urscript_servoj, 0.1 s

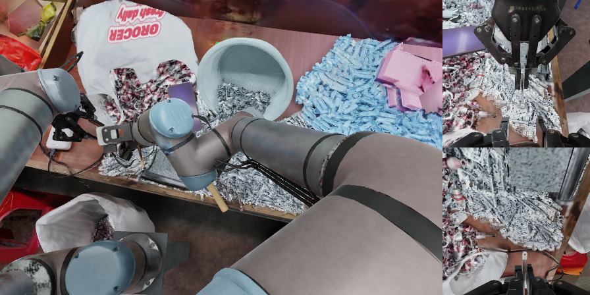R joints 126 -73 124 -175 -63 -34, 324 298 117, 13 66 -74, -98 19 0, 8. L joints 102 -97 124 -107 -110 -65, 339 369 146, -7 -35 -93, -98 19 0, 36. Camera 73 -9 753, 35 4 -94, 4 -100 -3
servoj([2.1972, -1.2658, 2.1697, -3.0495, -1.0998, -0.5974]) # right
rq_move(233) # right
servoj([1.7850, -1.6991, 2.1615, -1.8746, -1.9134, -1.1261]) # left
rq_move(150) # left

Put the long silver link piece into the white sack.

rq_move(254) # right
servoj([1.7711, -1.7063, 2.1772, -1.8881, -1.9157, -1.1406]) # left
rq_move(177) # left
